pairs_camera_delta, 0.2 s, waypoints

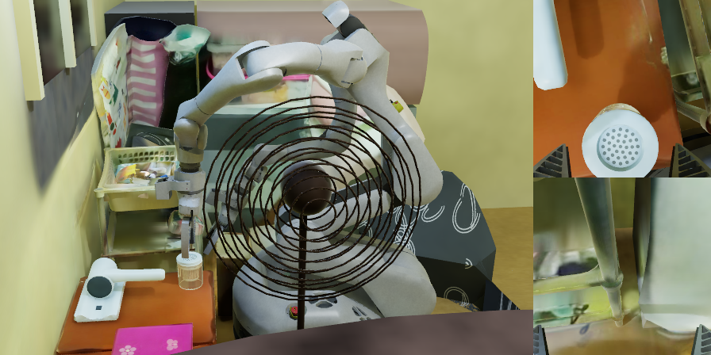R -219 248 2350, -51 82 26, -4 -32 95, 119. L -227 200 1834, -5 94 35, 7 -34 94, 83. Base. Camera 742, 0 -94 -34

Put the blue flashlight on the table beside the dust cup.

R: position x=+0 y=+0 z=+0 | L: position x=+1 y=-7 z=-7 rotation rx=-0.5 ry=+0.2 rz=+0.3 grip=+1 | base forward=+0 left=+0 turn_left=+0.0
